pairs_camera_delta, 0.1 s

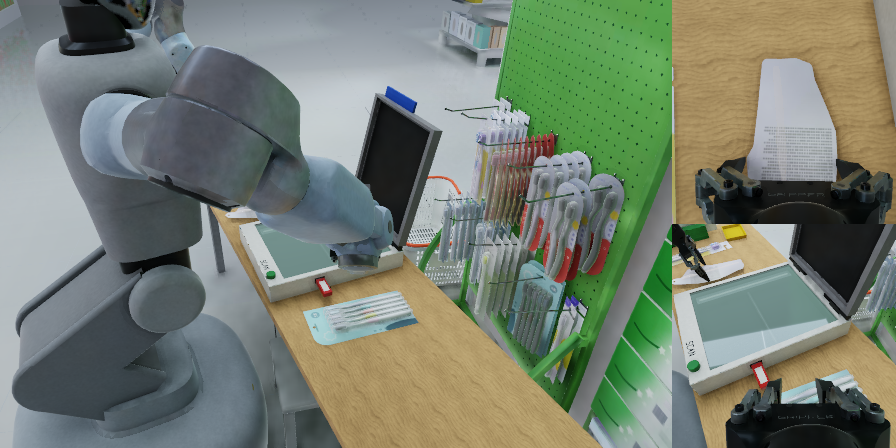R 37 73 1008, 2 23 97, 100 2 -2, 37. L -223 -48 1503, 28 74 61, 34 52 -78, 98. Camera 1229, 0 -84 -54

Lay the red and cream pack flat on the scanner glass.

R: position x=+0 y=+0 z=+0 rotation rx=+0.0 ry=+0.0 rz=+0.1 grip=+1 | L: position x=+1 y=+3 z=-3 rotation rx=-0.5 ry=+0.8 rz=+0.5 grip=-41
